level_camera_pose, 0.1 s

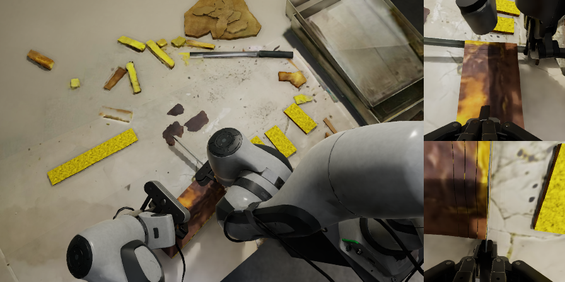R 89 911 111, 18 96 -20, 64 4 76, 17. L -78 867 79, 42 86 29, 72 -12 -69, 1. Camera 943, 0 95 31, 100 0 0
R522728278518596480564504576017 L480717270542586529572488431001

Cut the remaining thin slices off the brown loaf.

R520727278518597482564502577000 L481716268542586528571488430000
